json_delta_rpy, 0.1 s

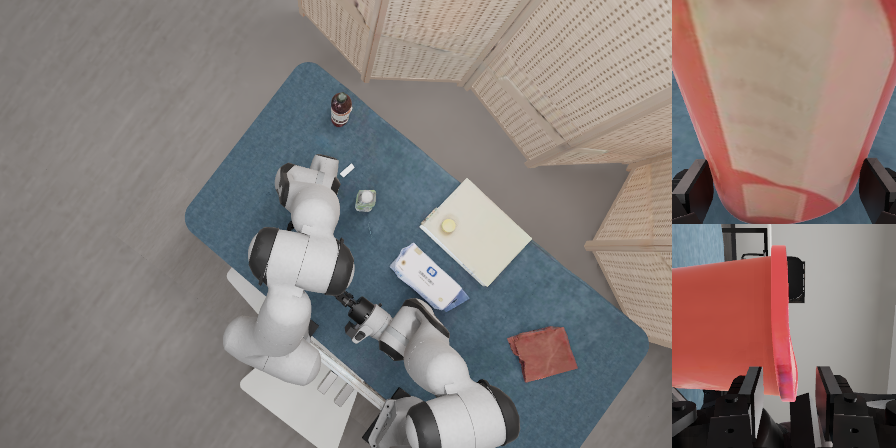R 198 231 120, 2 100 2, 0 -2 100, 28. L 223 349 27, -86 -34 -39, -36 93 -1, 71. Camera 312 287 1433, 4 2 -100, 60 -80 0

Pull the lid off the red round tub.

{"right": {"position": {"x": -2.6, "y": 4.5, "z": -0.4}}, "left": {"grip": 0.38}}
